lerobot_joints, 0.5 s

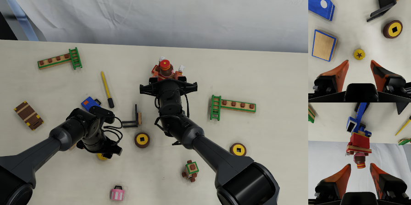R joints 30 114 -77 -83 27 -79, 483 -59 194, 87 6 -49, -8 100 -1, 56. L joints -30 104 -61 -4 51 -7, 284 142 65, 2 -3 -100, -31 -95 2, 63. Camera -17 -42 989, 46 2 -89, 4 -100 0
{"right_j1.pos": 29.9, "right_j2.pos": 113.9, "right_j3.pos": -77.2, "right_j4.pos": -83.3, "right_j5.pos": 27.2, "right_j6.pos": -79.1, "right_grip.pos": 56, "left_j1.pos": -30.5, "left_j2.pos": 103.9, "left_j3.pos": -61.4, "left_j4.pos": -4.0, "left_j5.pos": 51.3, "left_j6.pos": -6.7, "left_grip.pos": 63}

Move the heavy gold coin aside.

{"right_j1.pos": 30.2, "right_j2.pos": 114.1, "right_j3.pos": -77.6, "right_j4.pos": -82.5, "right_j5.pos": 27.6, "right_j6.pos": -79.4, "right_grip.pos": 57, "left_j1.pos": -31.3, "left_j2.pos": 105.5, "left_j3.pos": -61.6, "left_j4.pos": -2.7, "left_j5.pos": 51.4, "left_j6.pos": -7.6, "left_grip.pos": 63}
